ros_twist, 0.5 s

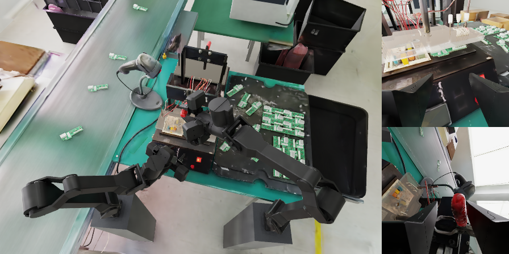R 287 57 289, 54 75 -37, 37 18 91, 38. L 216 74 107, 77 -52 -38, -56 -83 0, 51. Camera -142 12 942, 50 2 -87, 8 -100 2

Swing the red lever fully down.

right_twist: {linear: {x: 0.019, y: -0.003, z: -0.027}, angular: {x: -0.17, y: -0.25, z: 0.13}}
right_gripper: {position: 0.039}
left_twist: {linear: {x: 0.000, y: 0.000, z: 0.000}, angular: {x: 0.00, y: 0.00, z: 0.00}}
left_gripper: {position: 0.050}
